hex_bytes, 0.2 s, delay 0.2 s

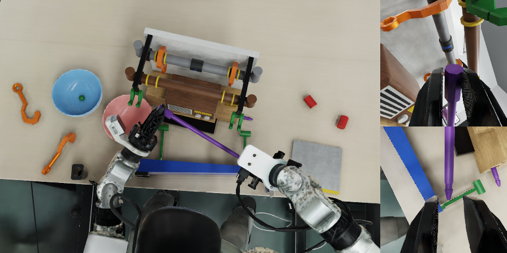R 132 815 134, -45 79 41, 51 -15 85, 24. L -66 751 239, 55 -40 74, 11 -84 -53, 17. Camera 940, 0 97 26, 100 0 0

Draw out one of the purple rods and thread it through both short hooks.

8068067FD800800800B55800800800800800800F4B
